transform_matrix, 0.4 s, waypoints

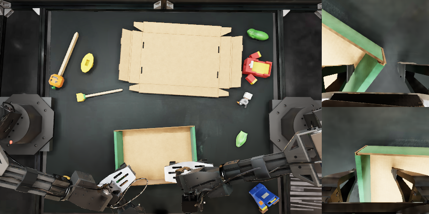R -135 -96 19, 2 -14 -99, -8 99 -14, 66. L -174 152 17, 3 -1 -100, -61 79 -3, 67. Camera 1 3 847, 7 0 -100, 1 -100 0
right matrix: -0.997 -0.077 0.017 -0.135 -0.078 0.988 -0.136 -0.096 -0.007 -0.137 -0.991 0.019; gripper: 0.066
left matrix: -0.794 -0.608 0.030 -0.174 -0.608 0.794 -0.012 0.152 -0.017 -0.028 -0.999 0.017; gripper: 0.067

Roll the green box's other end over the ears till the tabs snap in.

right matrix: -0.997 -0.067 0.033 -0.128 -0.072 0.982 -0.177 -0.104 -0.020 -0.178 -0.984 0.006; gripper: 0.067
left matrix: -0.898 -0.440 0.006 -0.163 -0.440 0.898 0.005 0.146 -0.008 0.002 -1.000 0.018; gripper: 0.054
